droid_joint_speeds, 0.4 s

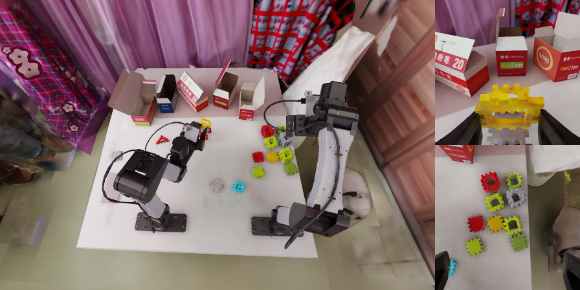R joints -12 78 98 -84 -5 -11, 278 -272 294, 44 1 -90, 2 -100 0, 98. L joints -20 94 20 64 1 1, 376 95 117, 93 -34 -17, -35 -94 -1, 50. Camera -140 3 944, 47 1 -88, 4 -100 0

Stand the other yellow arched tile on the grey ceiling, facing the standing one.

[0.00, 0.00, 0.00, 0.00, 0.00, 0.00, 0.00, 0.00, 0.04, 0.05, -0.13, 0.01, 0.01, 0.53]
